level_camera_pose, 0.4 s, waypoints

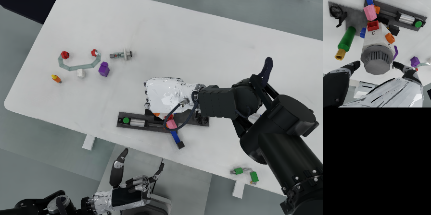R -5 564 184, -6 93 37, -99 0 -14, 59, tips 0 90 197, -1 176 206, -11 117 143, -31 122 144, -48 129 144. L -56 594 26, 40 -19 90, 89 32 -34, 93, tips 25 75 196, 26 190 207, 31 119 145, 50 121 142, 66 128 140. Camera 760, -2 96 27, 100 2 0
R499641296494593537401500486059t500500500i500500500m500500500r500500500l500500500 L486649257540481590589532466093t500500500i500500500m500500500r500500500l500500500

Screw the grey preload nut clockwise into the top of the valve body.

R499641296495593537401500486000t500506500i499494500 L486649257540481590589532467095
